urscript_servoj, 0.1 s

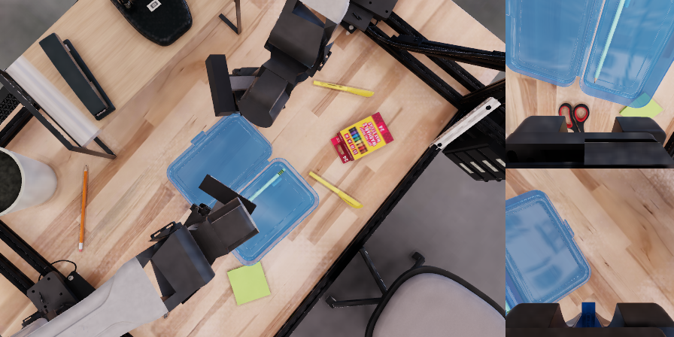R joints -4 99 62 -37 19 43, -16 -129 75, 28 32 -90, 78 -63 2, 16. L joints -8 107 82 -65 0 -25, -111 178 106, 0 -1 -100, -99 -13 0, 17. Camera -113 19 723, 3 -5 -100, -76 -64 1
servoj([-0.0634, 1.7223, 1.0908, -0.6374, 0.3280, 0.7539]) # right
rq_move(201) # right
servoj([-0.1358, 1.8657, 1.4357, -1.1352, -0.0027, -0.4412]) # left
rq_move(195) # left

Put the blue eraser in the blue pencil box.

servoj([0.0134, 1.8304, 1.2848, -0.7212, 0.2732, 0.7228]) # right
rq_move(255) # right
servoj([-0.1641, 1.6879, 1.1798, -1.0305, -0.0113, -0.6000]) # left
